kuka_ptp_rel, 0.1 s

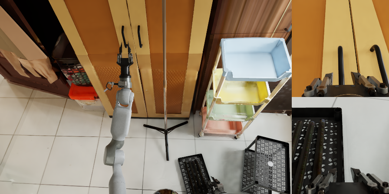R joints -23 33 -80 77 81 23 16, 394 -344 34, 67 17 -72, 24 -97 0, 28. L joints -21 -75 -5 -51 -26 -2 -8, 854 240 1067, 79 0 62, 0 -100 0, 36. Camera -6 -2 1839, 55 11 -83, 7 -99 -9

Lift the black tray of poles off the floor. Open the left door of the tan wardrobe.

R: PTP_REL {A1 -0.93, A2 0.13, A3 1.23, A4 -0.34, A5 -0.45, A6 -0.38, A7 -0.13}
R: GRIP(28.8)
L: PTP_REL {A1 -0.30, A2 -0.12, A3 0.04, A4 0.38, A5 0.01, A6 -0.06, A7 0.04}
L: GRIP(35.2)
